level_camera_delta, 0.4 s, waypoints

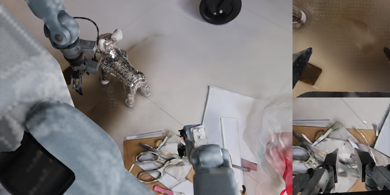R 134 994 474, -12 82 56, 97 -2 24, 25. L -245 986 730, 6 100 0, -15 1 -99, 101. Camera 1108, 0 83 56, 100 0 0

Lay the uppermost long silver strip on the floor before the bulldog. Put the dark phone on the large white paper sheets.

R607513405490481499499 L454534541507452478501
